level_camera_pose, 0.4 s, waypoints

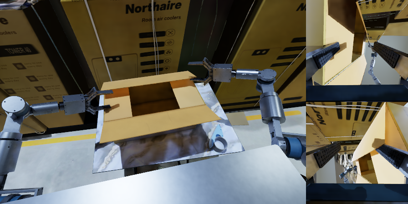R 200 535 642, -85 30 43, 26 95 -14, 92. L -211 578 476, 82 35 46, 30 -94 17, 92. Base. Head -12 52. Camera 893, 0 78 62, 100 0 0
R550634411415530543526595486092 L447644369582535546530406517092 B500500500 E500500

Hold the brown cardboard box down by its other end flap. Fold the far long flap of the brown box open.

R548621422419527551523596485093 L447645369581537545532407519092
